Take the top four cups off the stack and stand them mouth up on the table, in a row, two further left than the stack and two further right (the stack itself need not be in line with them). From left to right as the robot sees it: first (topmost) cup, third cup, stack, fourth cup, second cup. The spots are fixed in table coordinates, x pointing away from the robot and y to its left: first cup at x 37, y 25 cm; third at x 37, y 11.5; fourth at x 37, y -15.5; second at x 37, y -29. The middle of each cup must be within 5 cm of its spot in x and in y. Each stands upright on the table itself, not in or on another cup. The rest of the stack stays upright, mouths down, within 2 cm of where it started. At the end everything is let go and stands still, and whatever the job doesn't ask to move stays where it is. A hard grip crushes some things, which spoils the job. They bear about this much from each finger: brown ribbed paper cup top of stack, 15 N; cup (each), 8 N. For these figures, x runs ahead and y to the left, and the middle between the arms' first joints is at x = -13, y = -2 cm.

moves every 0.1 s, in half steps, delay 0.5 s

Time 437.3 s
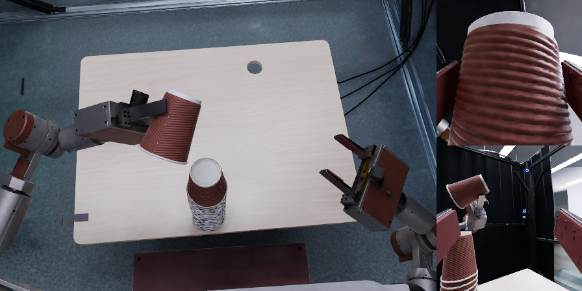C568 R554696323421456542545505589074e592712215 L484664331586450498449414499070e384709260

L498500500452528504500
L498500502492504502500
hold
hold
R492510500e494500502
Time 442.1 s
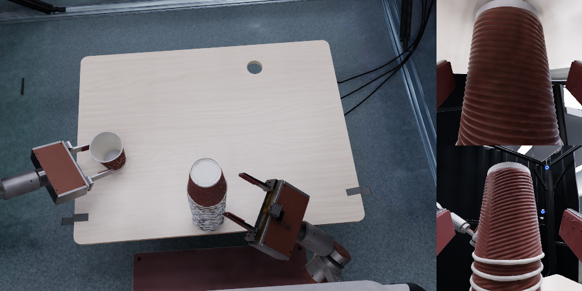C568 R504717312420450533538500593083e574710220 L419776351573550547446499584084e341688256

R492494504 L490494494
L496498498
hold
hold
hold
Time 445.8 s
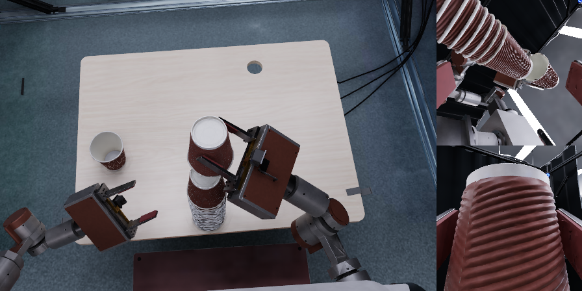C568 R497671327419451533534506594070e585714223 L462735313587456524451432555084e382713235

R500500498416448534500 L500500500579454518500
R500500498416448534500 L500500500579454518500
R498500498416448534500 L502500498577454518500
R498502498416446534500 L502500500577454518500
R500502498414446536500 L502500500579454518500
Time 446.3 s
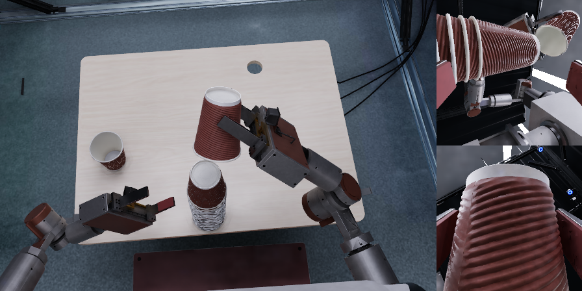C568 R500667333420450533486570570070e593716235 L468730312585451520453413483084e394715236

R500502498416448534500 L500500500579454518500
R498502498416448534500 L500500500577454518500
R498502498416448534500 L502498500577454518500
R498504498453470518500e506500504 L502498500544474510500
R498504500492494502500e488500491 L500500500506496500500
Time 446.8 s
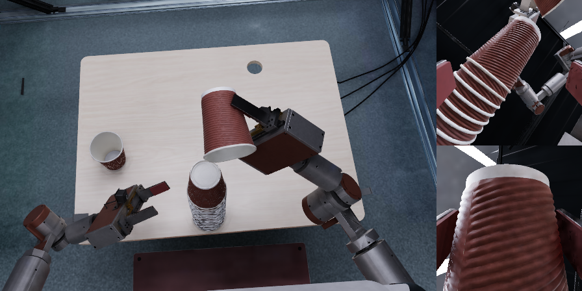C568 R501666334420450533443580482070e603717240 L468730311585451520492451413084e402716235

R498504498
R498502498
hold
R498504498
hold
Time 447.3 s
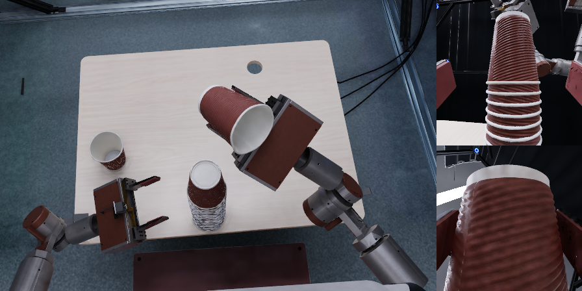C568 R501666334420450533444543429070e609717244 L468730311585451520523499403084e406716234

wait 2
R503516512494502498500e504500498
R514560545478508493500e510500495
R530620584461518488500e519500489
R553680609445526481500e525498485
R582730614433534477500e531498482
R615760602429540474500e533496480
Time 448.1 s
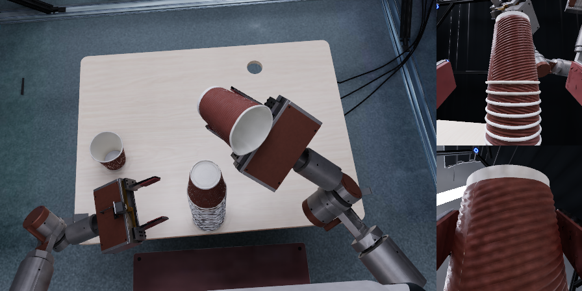C568 R501667335420451534444542428070e609717242 L468730311585451520522499403084e406716234

R644776575427544474500e535496480
R668776540431546475500e537494480
R676752509437544477500e533494480
R665710484447540479500e527494483
R633650475463530482500e521496485
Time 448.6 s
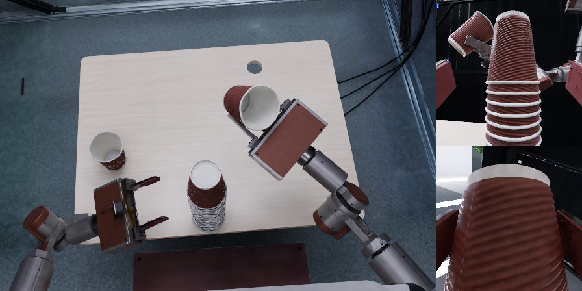C568 R519718362429493570430513430070e615716239 L468730311585450520522499403084e406716234

R581584480481516487500e514496493
R532532492490508496500e506498498
R504504498
hold
hold
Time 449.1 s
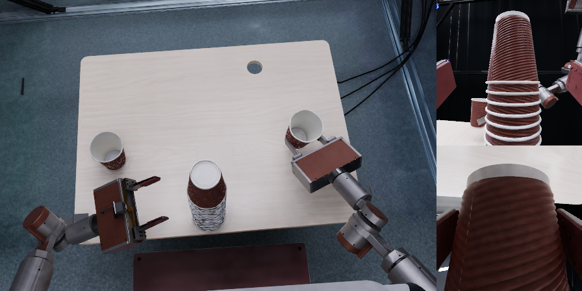C568 R561779364463546581409500458070e622715235 L468730311585450520522499403084e406716234

hold
R502508500 L504498500
R500516500 L508496500
R500510498500500502514 L512492503
R498500498502500502514 L516488503
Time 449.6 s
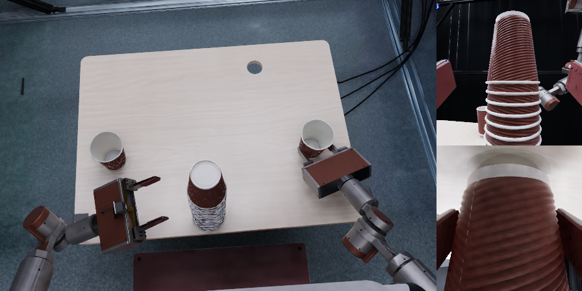C568 R565783363467550580408500462070e623715233 L468730311585450520522499403084e406716234

R500498496500500500505 L518486503
R500496492e524496503 L520486503e493502490
R511476473e553488489 L538472506e499502484
R524460453 L554460507
R527456443 L562454507
R525458443 L560456509
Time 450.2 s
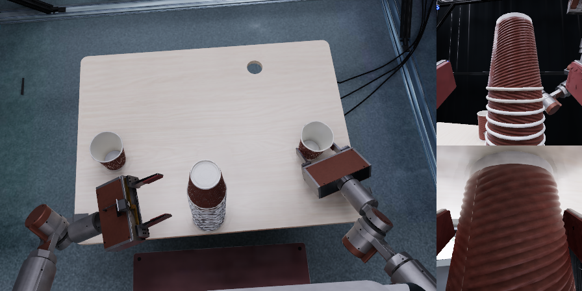C568 R565784363467550580408500462084e623714233 L471727312584450520523500403084e408716233

R520460453e561474475 L550464508e502502492
R518468461e557474485 L542470506e488502497
R511478473 L530480503
R507486482 L520486503
R502492490 L510492500
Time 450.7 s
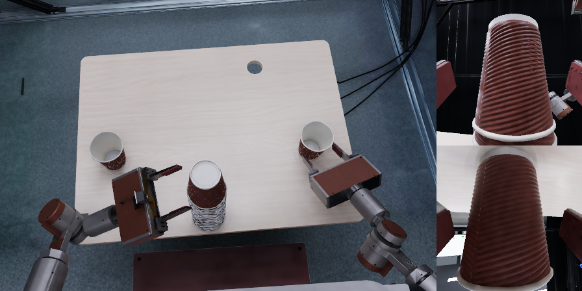C568 R569774352466550580408500461084e636710227 L485717315584450520523499403084e412716229

R502498496 Le486502501
Le484502503
hold
hold
hold
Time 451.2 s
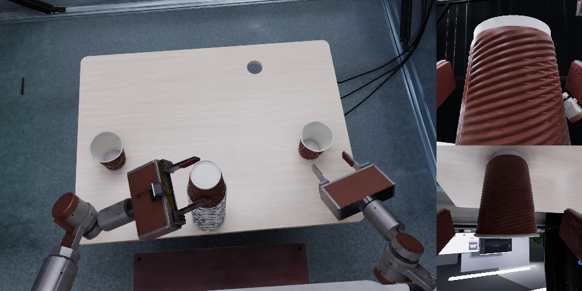C568 R572768345466550580408500462084e645706223 L492712316584450520523500403084e413716229

R496500496 L502500502502500502500
R492500492 L504500502
R487498485 L504500500
R483498481 L504500500e480502505
R481498479512488501500 L504500502e474502507
R481496479524476501500e418508416 L502500502
